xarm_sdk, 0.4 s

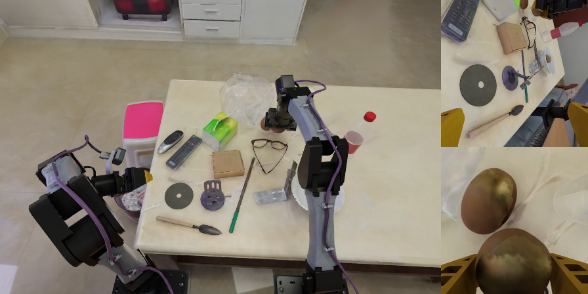R 548 -168 72, 32 -3 -95, -11 -99 0, 59. L 249 273 156, 42 -78 -45, -19 -57 80, 92. Camera -88 39 827, 57 1 -82, 4 -100 1
right.set_servo_cartesian([548.1, -168.0, 71.8, -179.8, -18.9, -6.3])
right.set_gripper_position(541)
left.set_servo_cartesian([248.7, 272.8, 156.4, 119.6, -23.0, 15.9])
left.set_gripper_position(840)

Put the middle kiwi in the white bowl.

right.set_servo_cartesian([538.8, -168.0, 94.8, -180.1, -18.8, -5.8])
right.set_gripper_position(498)
left.set_servo_cartesian([248.6, 272.9, 156.2, 119.6, -23.0, 15.8])
left.set_gripper_position(847)
